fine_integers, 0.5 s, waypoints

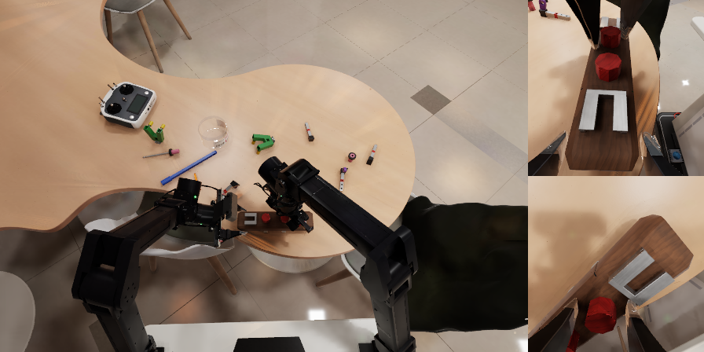R 346 -58 75, -1 1 -100, -79 -61 0, 42. L 348 66 43, -2 -87 -50, -100 2 1, 65. Camera 48 6 877, 48 -1 -88, -3 -100 -1
34573,-5789,7473,-28128,13779,180,4208,34794,6632,4332,15673,-15851,9029,6481

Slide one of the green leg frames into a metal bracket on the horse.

34521,-5716,7475,-28195,13640,180,4340,35818,10341,6054,16031,-15880,9087,6554
